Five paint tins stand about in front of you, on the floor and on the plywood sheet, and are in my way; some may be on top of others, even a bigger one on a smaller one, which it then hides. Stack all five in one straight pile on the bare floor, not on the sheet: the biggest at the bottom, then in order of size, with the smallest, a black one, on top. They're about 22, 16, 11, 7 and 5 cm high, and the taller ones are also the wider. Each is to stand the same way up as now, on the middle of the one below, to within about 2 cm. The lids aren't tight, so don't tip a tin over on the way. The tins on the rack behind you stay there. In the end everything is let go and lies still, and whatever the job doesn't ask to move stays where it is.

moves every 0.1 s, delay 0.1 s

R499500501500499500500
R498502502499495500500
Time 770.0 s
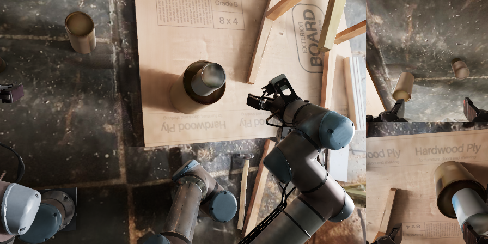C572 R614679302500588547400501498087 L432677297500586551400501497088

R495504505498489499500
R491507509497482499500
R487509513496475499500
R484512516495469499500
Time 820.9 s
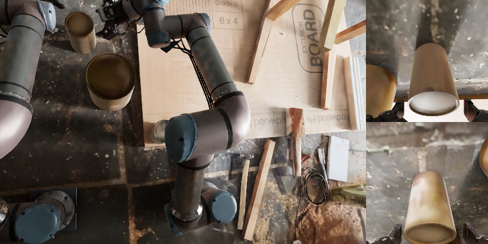C572 R482742378436577498503500400087 L456743377565576502497500600088

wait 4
R497504501 L497503500
R494508502 L494507501
R492513502 L493512501
R491517502 L493516501
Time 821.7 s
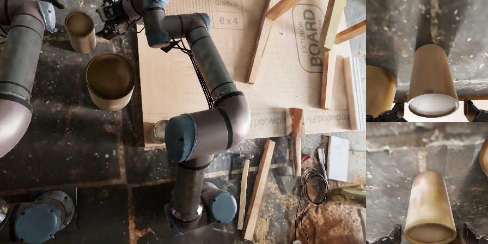C572 R481743378436577499503500400087 L456744378565576502497500600088

R492520502 L495519501
R493521501 L496521501
R495522501 L498522500
R496523500 L500522500
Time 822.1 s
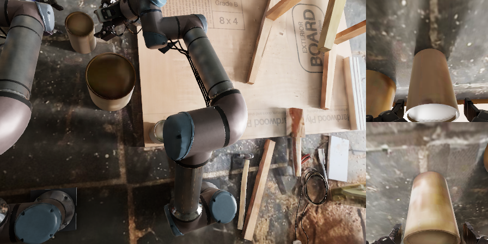C572 R480746379436577499503501400087 L454748378565576502497500600088

R497524499 L501522500
R498524499 L501522500
R497524499 L502522500
R496524499 L504522500
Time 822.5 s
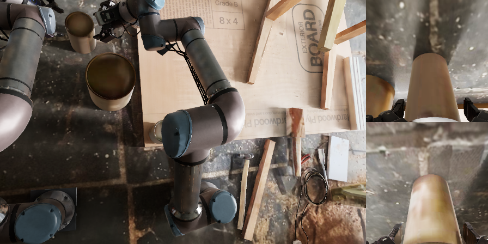C572 R479751379436577499503501400087 L454753378565576502497500600088

R493522499 L507520500
R489520499 L511517500
R488515499 L513513500
R487511499 L514509500
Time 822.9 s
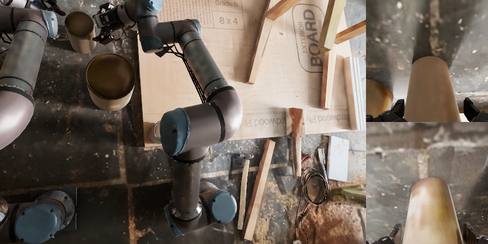C572 R478756379436577499503500400087 L455757378565576502497500600088

R488507500 L512506499
R490504500 L510504499
R493503500500500500494 L507503499499500500495
R496502500500500500494 L505502499499500500495
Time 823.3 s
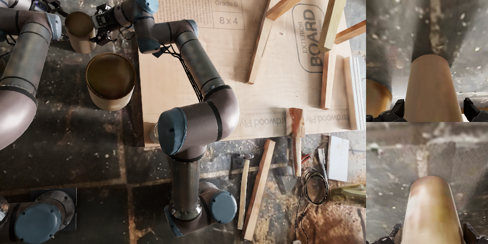C572 R475757378436577498503500400087 L458758378565576502497500600088

R497502500500500500488 L503501500500500500489
R498501500500500500488 L502501500500500500489
R499501500500500500484 L502500500500500500484
R499501500500500500486 L501500500500500500486
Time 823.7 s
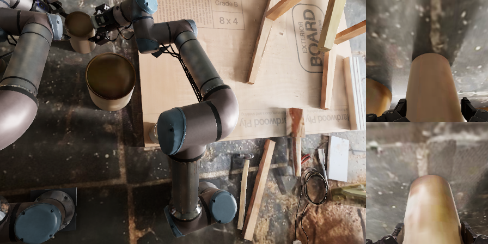C572 R474757378436577499503500400082 L459759378565576502497500600081

R499500500500500500460 L501499499500500500460
R499498499500500500460 L501497500500500500460
R498492499500500500460 L501491499500500500460
R498485499 L502484499500500500460
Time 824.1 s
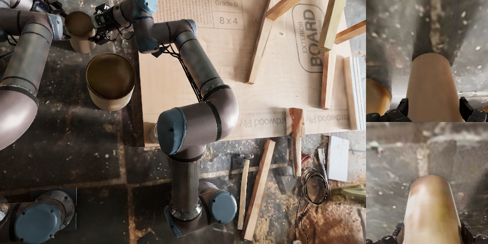C572 R474757379436577499502500400082 L459759378565576502497500600078

R498476499 L502475499
R499468500 L502467500
R499470501 L502470501
R499477501 L502477501
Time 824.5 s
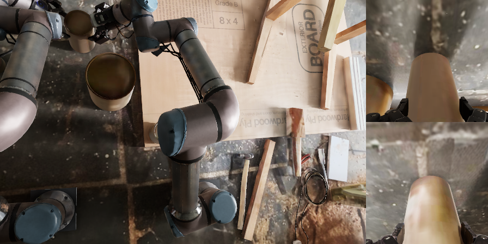C572 R474754378436577498502500400082 L459755378564577502497500600077

R499484500 L502484501
R499489500 L502489501
R499492500 L503492500
R499493500 L503493500
